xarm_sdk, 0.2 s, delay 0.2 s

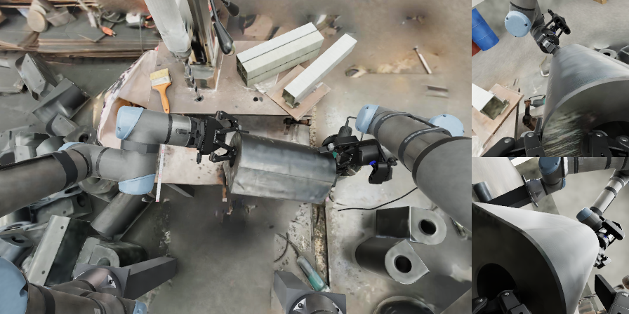R 443 -298 198, -23 97 -4, 36 12 92, 82. L 464 -77 256, 14 -83 -55, -92 9 -38, 48. Camera 213 -112 893, 30 8 -95, 10 -99 -5
right.set_servo_cartesian([442.8, -298.4, 197.9, 92.2, -22.2, -167.6])
right.set_gripper_position(795)
left.set_servo_cartesian([464.3, -77.2, 255.9, -145.5, -48.5, -123.0])
left.set_gripper_position(466)

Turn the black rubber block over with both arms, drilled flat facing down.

right.set_servo_cartesian([444.1, -292.7, 203.1, 92.3, -21.9, -168.0])
right.set_gripper_position(794)
left.set_servo_cartesian([467.9, -72.9, 259.9, -147.0, -49.7, -121.1])
left.set_gripper_position(72)
